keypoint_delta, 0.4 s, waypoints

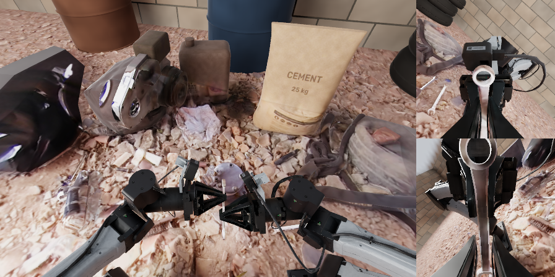R 31 522 188, -100 4 -7, -3 67 74, 19. L 20 486 219, 100 1 6, 5 -66 -75, 10. Camera 850, -2 77 64, 100 2 0

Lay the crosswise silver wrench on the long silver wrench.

R500497500500511514500485486 L500498498499507508501493492
